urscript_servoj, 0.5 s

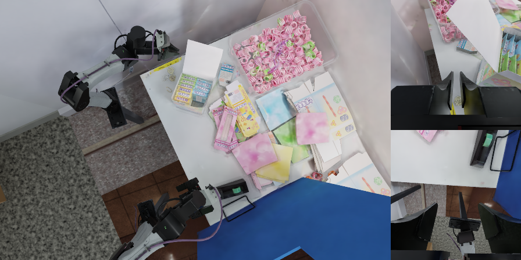R joints 23 81 94 -74 7 11, 272 -208 272, 49 9 -87, 18 -98 0, 86. L joints 28 79 49 11 40 12, 401 405 215, 94 -23 -25, -23 -97 2, 13. Camera 339 -25 1284, 2 6 -100, 94 -33 0
servoj([0.4005, 1.4053, 1.6347, -1.2898, 0.1155, 0.1945]) # right
rq_move(3) # right
servoj([0.4806, 1.3743, 0.8599, 0.1879, 0.6964, 0.2010]) # left
rq_move(217) # left

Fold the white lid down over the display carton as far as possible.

rq_move(0) # right
servoj([0.4825, 1.3653, 0.8666, 0.2461, 0.6925, 0.1606]) # left
rq_move(216) # left
